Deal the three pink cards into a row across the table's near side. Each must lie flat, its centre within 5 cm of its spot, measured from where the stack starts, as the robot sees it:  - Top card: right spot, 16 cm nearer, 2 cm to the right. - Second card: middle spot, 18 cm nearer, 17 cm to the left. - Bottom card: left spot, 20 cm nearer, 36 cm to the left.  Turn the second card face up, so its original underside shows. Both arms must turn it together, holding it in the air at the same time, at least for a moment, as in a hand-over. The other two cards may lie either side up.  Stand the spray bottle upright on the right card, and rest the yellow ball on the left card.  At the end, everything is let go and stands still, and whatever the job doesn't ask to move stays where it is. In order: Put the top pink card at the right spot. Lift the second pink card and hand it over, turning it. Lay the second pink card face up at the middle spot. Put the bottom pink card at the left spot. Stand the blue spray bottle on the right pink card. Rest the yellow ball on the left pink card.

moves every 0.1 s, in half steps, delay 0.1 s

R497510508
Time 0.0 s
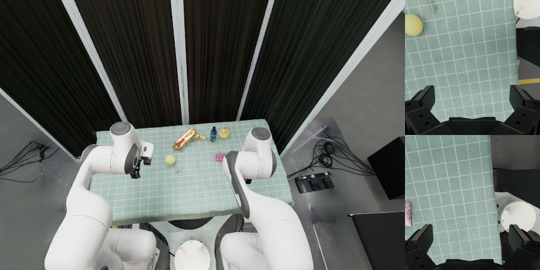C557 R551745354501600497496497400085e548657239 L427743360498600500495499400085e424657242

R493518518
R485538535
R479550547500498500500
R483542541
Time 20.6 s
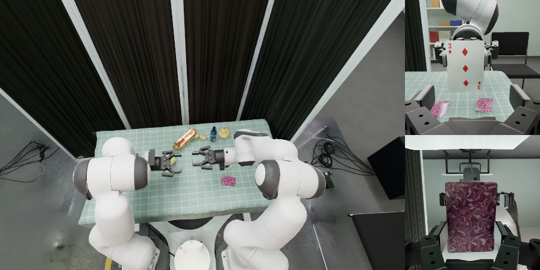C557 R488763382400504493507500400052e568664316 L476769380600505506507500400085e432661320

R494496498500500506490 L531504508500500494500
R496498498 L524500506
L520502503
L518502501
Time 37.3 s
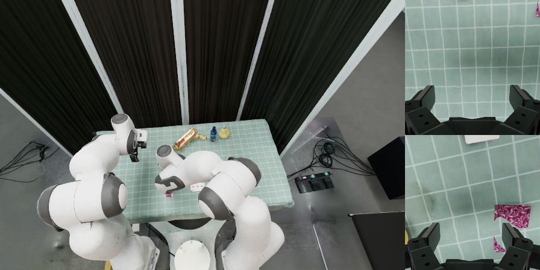C557 R457803371500600501489501401070e521663310 L411777396500600500507500400085e420651297

R544468553
R531476536
R522480526 L504502500
R526478530 L510504501
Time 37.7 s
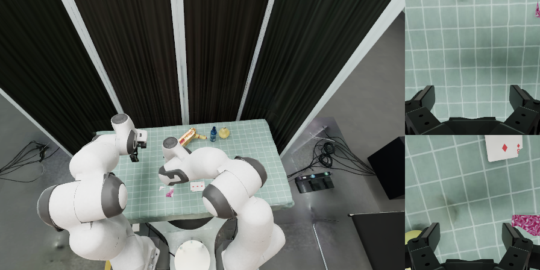C557 R464798379500600501489501401070e524662310 L411777396500600500507500400085e420651297

R546468553 L514506503
R531478536 L510506503
R522482526 L518510505
R524480532 L530514506
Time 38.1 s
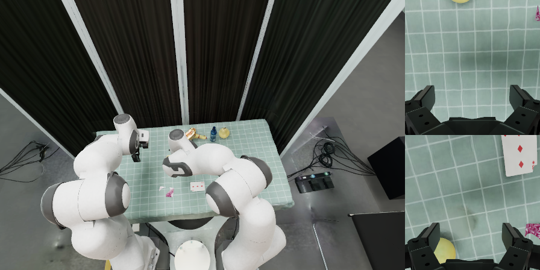C557 R471794387500600501489501401070e527661311 L413778397500600500507500400085e422652298

R544468553 L539518509
R531478536 L524514506
R522482526 L526514506
R526478532 L537518509
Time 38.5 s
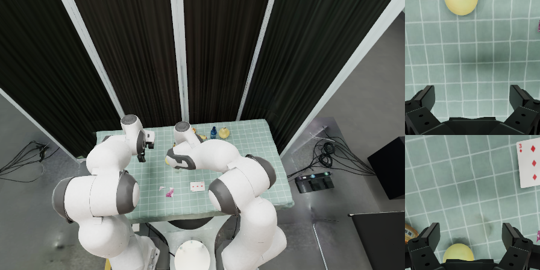C557 R478789395500600501489501401070e530661312 L419781398500600500507500400085e428653301

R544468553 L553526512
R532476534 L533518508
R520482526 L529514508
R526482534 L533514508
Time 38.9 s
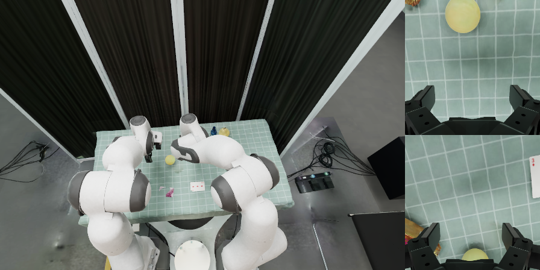C557 R484785403500600501489501401070e532661313 L427785399500600500507500400085e435654304

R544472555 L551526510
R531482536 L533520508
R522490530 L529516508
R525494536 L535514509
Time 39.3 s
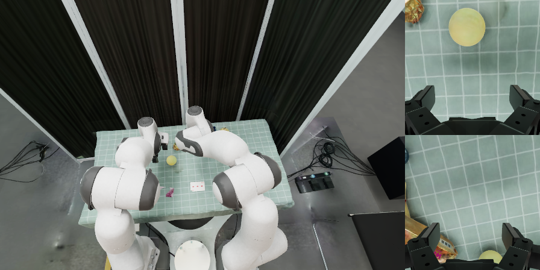C557 R491781411500600501489501401070e534662315 L435789401500600500507500400085e442657307

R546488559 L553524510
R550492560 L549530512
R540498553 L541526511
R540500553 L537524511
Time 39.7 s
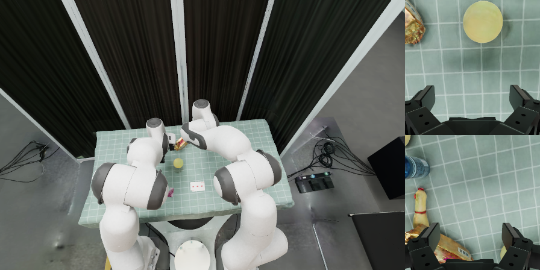C557 R500779422501600501489501401070e535665319 L445794402500600500507500400085e447659310

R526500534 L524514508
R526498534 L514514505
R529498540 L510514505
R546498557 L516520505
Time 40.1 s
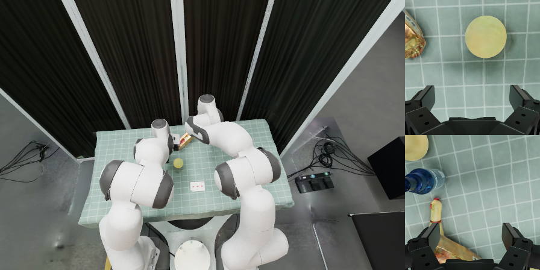C557 R507779430501600501490501401070e536668324 L450797403500600500507500400085e451662312

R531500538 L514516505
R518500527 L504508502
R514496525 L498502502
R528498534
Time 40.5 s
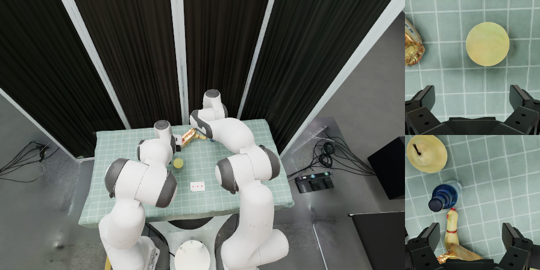C557 R513779438501600501490501401070e537672329 L452800404500600500507500400085e453663314

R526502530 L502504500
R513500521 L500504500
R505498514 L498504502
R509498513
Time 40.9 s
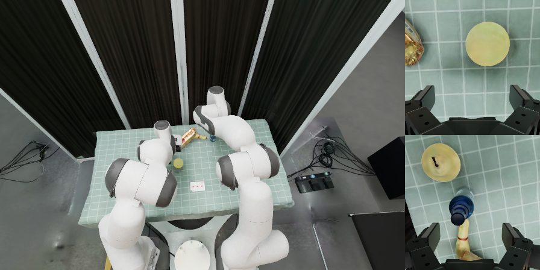C557 R518780443501600501490501401070e538675332 L452801404500600499507499400085e453663314

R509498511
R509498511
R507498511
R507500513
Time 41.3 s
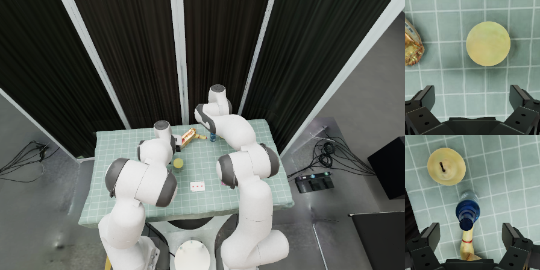C557 R520779445501600501490501401070e539677334 L452801404500600500507500400085e453664314

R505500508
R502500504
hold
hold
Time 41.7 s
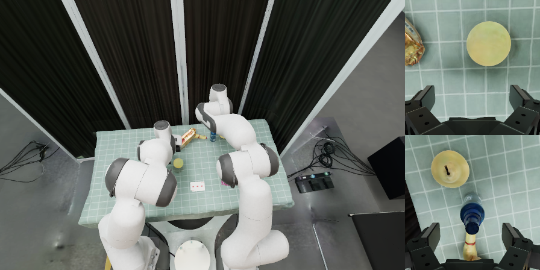C557 R521780447501600500489500401070e539678335 L452801404500600500507500400085e453664314

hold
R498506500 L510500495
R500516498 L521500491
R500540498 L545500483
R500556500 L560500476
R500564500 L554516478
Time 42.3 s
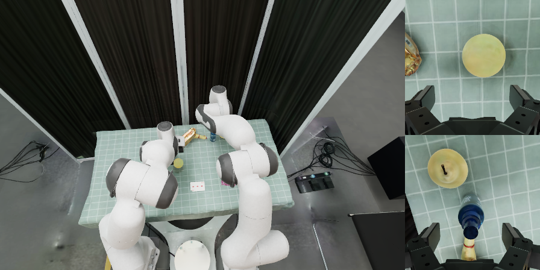C557 R521785446500600500490500401070e539679336 L458801402500600500507500400085e454664313

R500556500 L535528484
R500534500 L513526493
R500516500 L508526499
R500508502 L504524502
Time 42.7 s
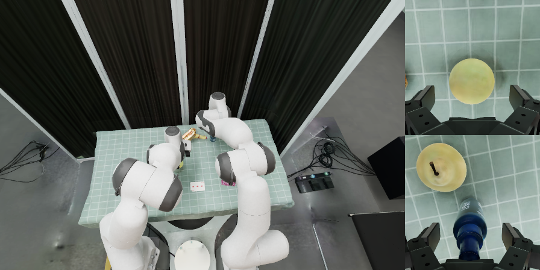C557 R521795446500600500490500401070e539683339 L465806399500600500507500400085e458665313

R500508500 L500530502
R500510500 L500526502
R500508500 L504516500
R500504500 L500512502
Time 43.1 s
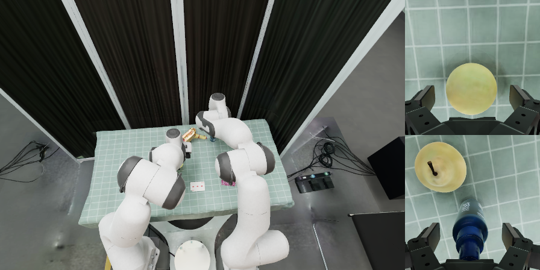C557 R521796446500600500490500401070e539684339 L465811399500600500507500400085e460668316

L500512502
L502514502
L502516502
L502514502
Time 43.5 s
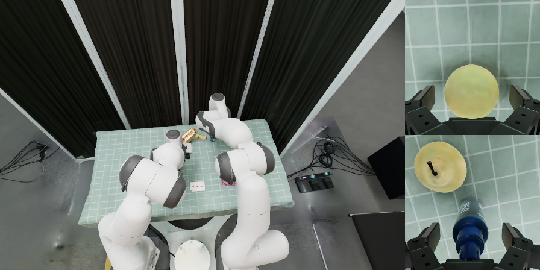C557 R521797446500600500490500401070e539684339 L465813399500600500507500400085e461669317

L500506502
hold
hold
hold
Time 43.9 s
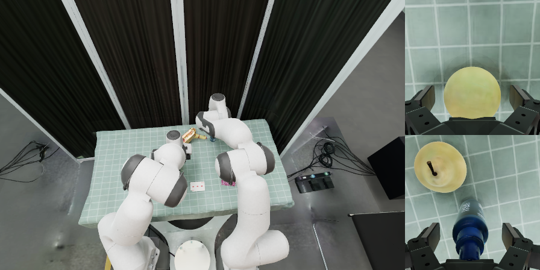C557 R521797446500600500490500401070e539684339 L465815399500600500507500400085e461670318

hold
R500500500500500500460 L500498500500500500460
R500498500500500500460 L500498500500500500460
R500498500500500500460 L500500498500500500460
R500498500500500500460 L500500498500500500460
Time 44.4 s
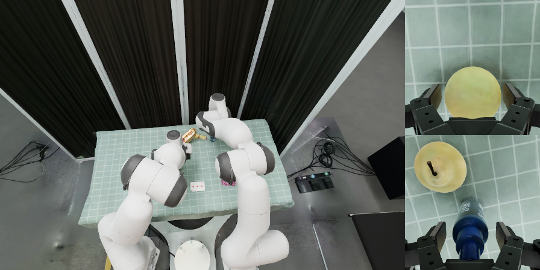C557 R521797446500600500490500401052e539684339 L465814399500600500507500400066e461670318

R500500500498500500460 L500500498500500500460
R500502500498500500462 L500500498500500500460
R500502500500500500463 L500500498500500500460
R500502502500500500463 L500500498500500500460
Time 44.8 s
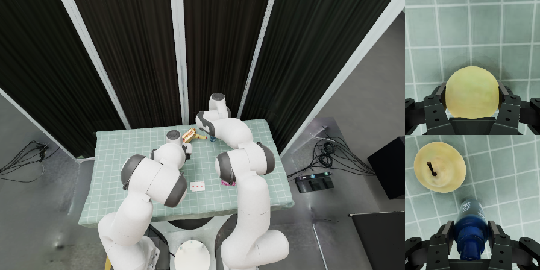C557 R521796446500600500489500401037e539684339 L465814399500600500507500400052e461670318

R500492502 L500490500
R500480500 L500480500
R500458500 L500458500
R500442500 L498444498
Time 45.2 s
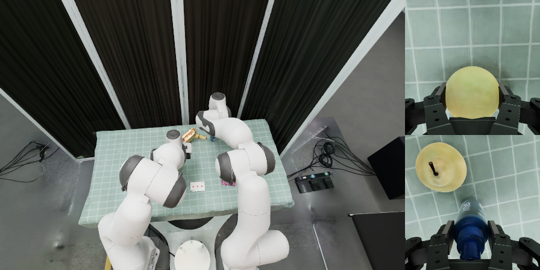C557 R521794446500600500489500401037e539683339 L465812399501600500507500400052e460668317

R500450500 L498450498
R500468500 L496468498
R500492502 L496490498
hold
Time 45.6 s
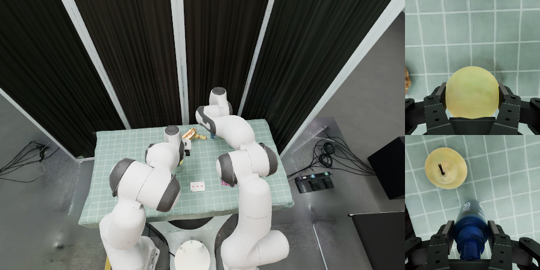C557 R521786446500600500489500401037e539679336 L465803399501600500507500400052e456664312

hold
hold
hold
hold
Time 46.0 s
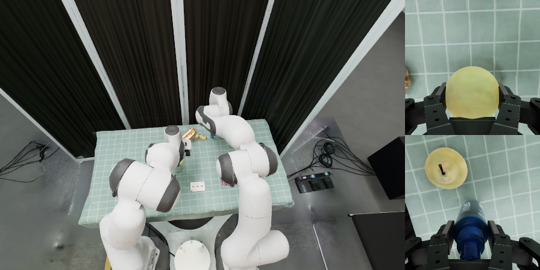C557 R521786446500600500489500401037e539680336 L465803399500600500507500400052e456664312

hold
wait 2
R503498488 L497500490
R508500476 L492500477
R514498451 L481502453
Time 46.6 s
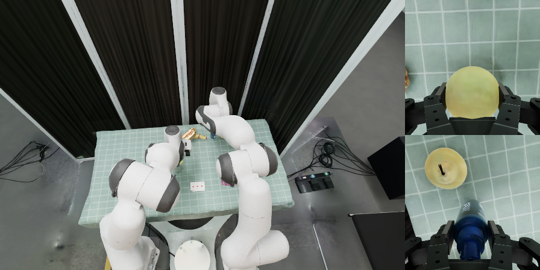C557 R521786446500600499489499401037e539679335 L464803398500600500507500400052e455663311

R519498435 L474500438
R519500437 L474500440
R518500439 L476498442
R519502437 L476500440
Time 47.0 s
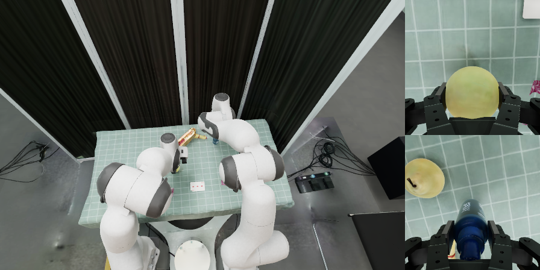C557 R524785434500600499490499401037e541671328 L460803386500600499507499400052e449658306

R521500427 L473502432
R521498425 L473500432
R523498429 L473500434
R521500429 L475500434
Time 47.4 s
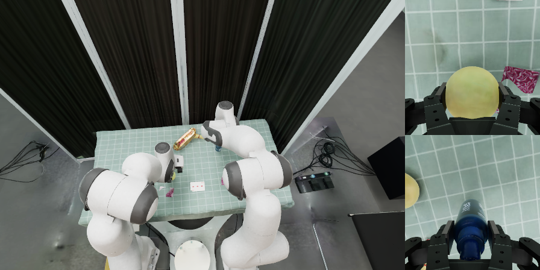C557 R529785421500600499490499401037e543663319 L455804373500600499507499400052e440654301

R521500429 L476508442
R521500427 L478516450
R521500429 L481520457
R523500429 L486524467
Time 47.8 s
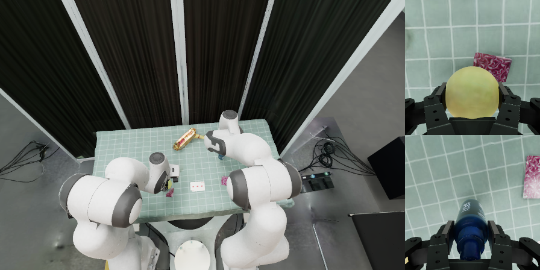C557 R533785406500600499490499401037e545657309 L450806361500600499507499400052e431652298

R521500429 L491526479
R521500429 L493530485
R521500429 L497526492
R523502429 L496518498
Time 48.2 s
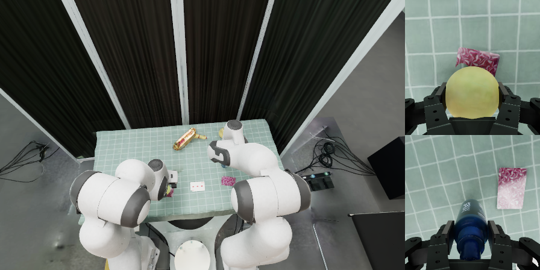C557 R537786392500600499490499401037e547653299 L448811356500600500507500400052e437653299

R521502431 L498512504
R518512439 L498510502
R516518449 L500508502
R513522459 L498504504
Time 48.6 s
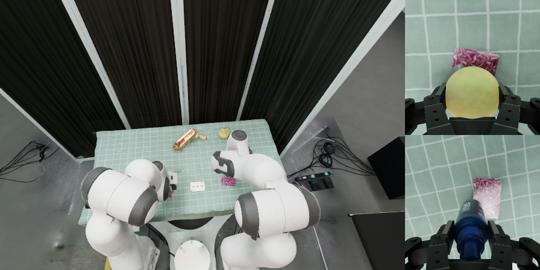C557 R541787380500600499489499401037e548651289 L448813355500600500507500400052e442654301

R510512475 L496502504
R505512484 L498502502
R505516488
R505522486
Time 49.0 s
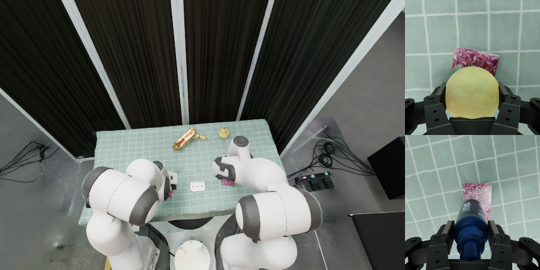C557 R542790375500600499489499401037e548650288 L448814355500600500507500400052e442655302

R505518488
R505512492
R504512494
R502516496
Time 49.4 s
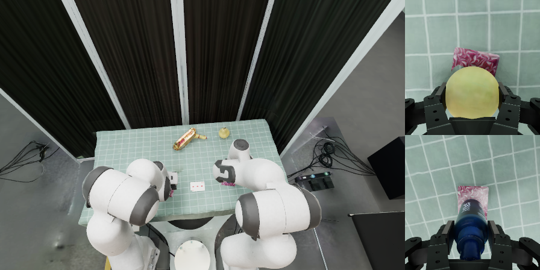C557 R543793373500600499489500401037e548651289 L448814356500600500507500400052e442655302

R502514498
R502510498
R502506498
R500504498
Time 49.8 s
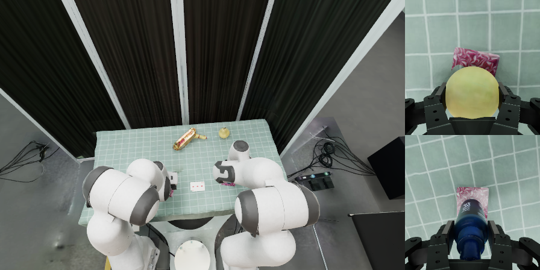C557 R543795373500600500489500401037e548651291 L448814356500600500507500400052e442655302

R500504498
hold
hold
R500502498500500500540 L500502500500500500534
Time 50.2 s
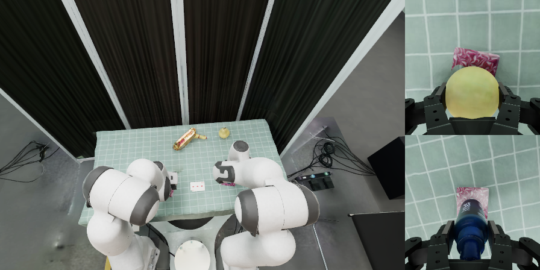C557 R543796373500600500489500401037e548651292 L448814356500600500507500400052e442655302

R500502498500500500540 L500502500500500500534
R500502498500500500540 L500502500500500500534
R500502498502500500539 L500500500500500500525
R500502498502500500530 L500500500500500500516
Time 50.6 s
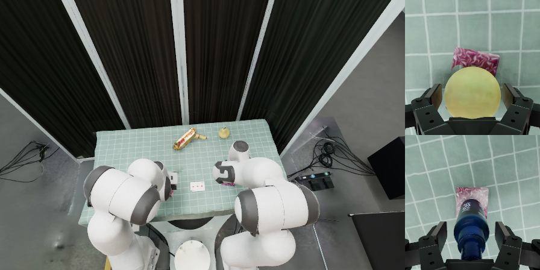C557 R543796373500600500489500401059e548651292 L448814356500600500507500400074e443655302

R500500498500500500521 L500500500500500500506
R500484498500500500512 L500484500
R500468500 L500468500
R500432498 L502432496
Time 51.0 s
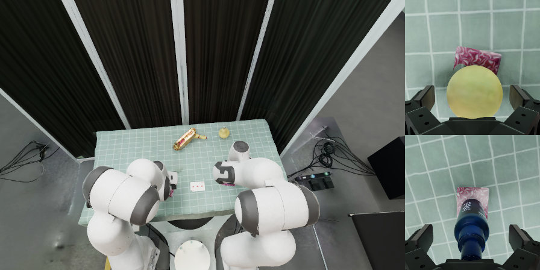C557 R543795373500600500489500401085e548651289 L448813356500600501507501400085e440654301

R502410496 L499410492
R502398496 L492388497e289492393
R502402496 L488368499e293508365
R502432498 L482382503504498506500e338518378
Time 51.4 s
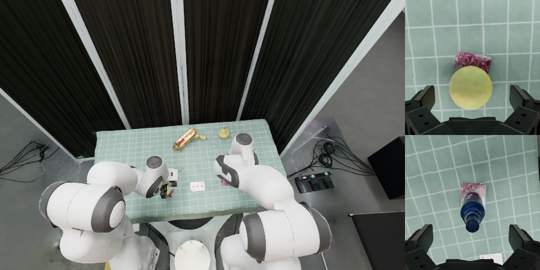C557 R543776373500600501490501401085e550649275 L450800355503600498506498400085e417651291

R502454498 L482420501504498506500e408520417
R502484496 L501484492
R502496498 L506506496
hold
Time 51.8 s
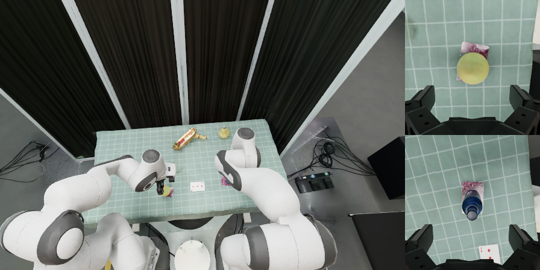C557 R543768373500600500490500401085e550649268 L448786356500600500507500400085e398653275

hold
hold
hold
hold
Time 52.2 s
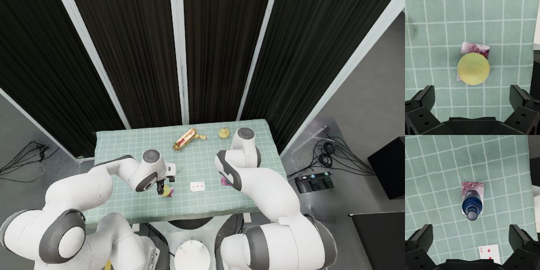C557 R543768373500600500490500401085e550649268 L448786356500600500507500400085e399653276

hold
hold
hold
hold
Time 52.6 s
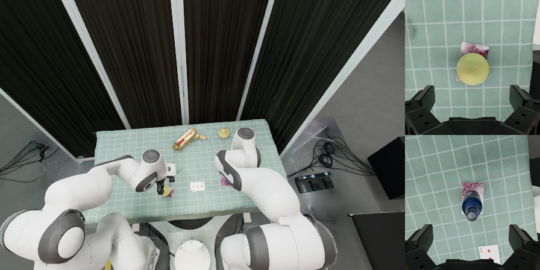C557 R543768373500600500490500401085e550649268 L448786356500600500507500400085e398653276

hold
hold
hold
hold
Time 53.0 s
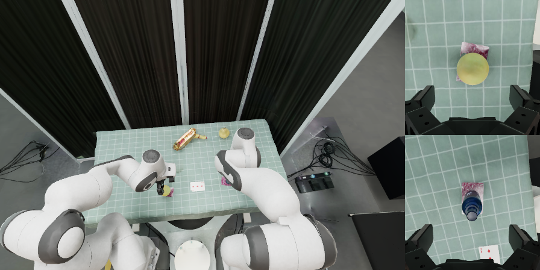C557 R543768373500600500489500401085e550649268 L448786356500600500507500400085e398653276

hold
hold
hold
hold
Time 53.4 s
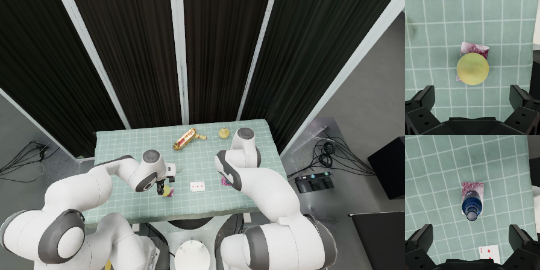C557 R543768373500600500489500401085e550649268 L448786356500600500507500400085e398653276

hold
hold
hold
hold
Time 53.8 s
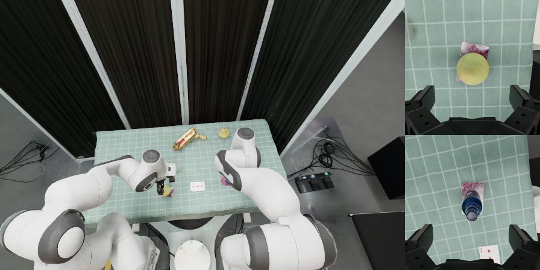C557 R543768373500600500489500401085e550649268 L448786356500600500507500400085e398653276

done
